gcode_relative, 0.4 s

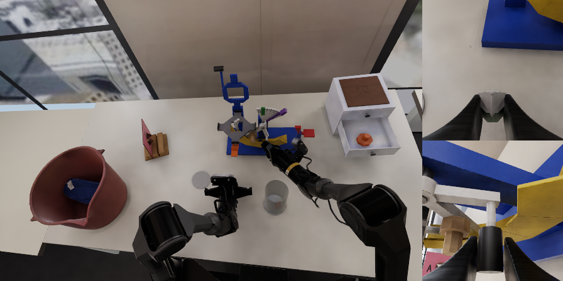R 439 -8 98, 76 59 -26, 0 -40 -92, 19. L 318 127 59, 84 7 -54, 8 -100 -1, 20. Camera -6 1 892, 50 22 -84, 12 -98 -18

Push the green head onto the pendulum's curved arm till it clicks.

T1 G91 G1 X0.0 Y0.0 Z0.0 A0.0 B0.0 C0.0 S0.0
T2 G91 G1 X-0.7 Y-0.6 Z1.5 A-0.4 B0.6 C0.2 S0.0
